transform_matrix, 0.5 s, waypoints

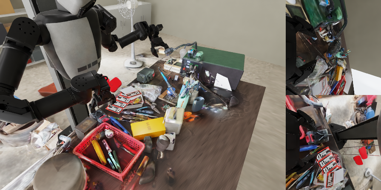R 197 -61 91, -34 22 -92, 40 91 7, 92. L 269 558 198, 71 -39 -59, -49 -87 0, 92. Camera 762 -529 733, -42 67 -61, 84 54 1
right matrix: -0.850 0.404 -0.338 0.197 0.348 0.912 0.217 -0.061 0.396 0.067 -0.916 0.091; gripper: 0.092
left matrix: 0.511 -0.485 0.709 0.269 -0.286 -0.874 -0.392 0.558 0.811 -0.002 -0.586 0.198; gripper: 0.092

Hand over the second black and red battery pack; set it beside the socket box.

right matrix: -0.899 0.250 -0.359 0.180 0.231 0.968 0.097 -0.078 0.372 0.004 -0.928 0.078
